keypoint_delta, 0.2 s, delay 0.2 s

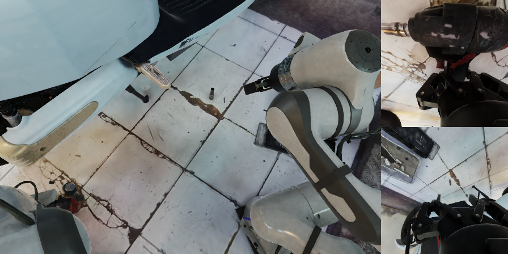R 208 580 389, -17 89 41, -94 -2 -34, 89. L -474 931 -25, 9 97 -24, 97 -4 23, 57. Camera 963, 0 92 40, 100 0 0

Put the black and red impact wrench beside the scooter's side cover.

L492466500452502483530497504
